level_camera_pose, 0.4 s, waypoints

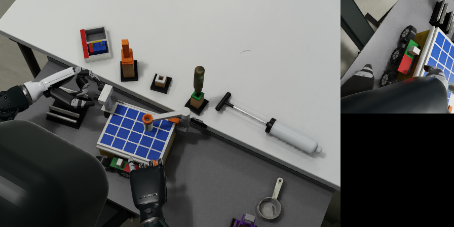R -88 1177 398, -41 81 43, -10 -51 86, 83, tips -22 77 172, -22 179 184, -35 84 132, -58 91 125, -76 101 110. L -190 1121 603, 94 -7 -34, 34 -1 94, 43, tips 34 75 176, 42 155 192, 45 88 133, 67 94 123, 84 103 107. Camera 1214, 0 90 44, 100 0 0
R478794349459581543490449586083t500500500i500500500m500500500r500500500l500500500 L453780401594493466534499594043t500500500i500500500m500500500r500500500l500500500

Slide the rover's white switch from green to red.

R469797353481591537466458584081 L453780400594491467533499594041
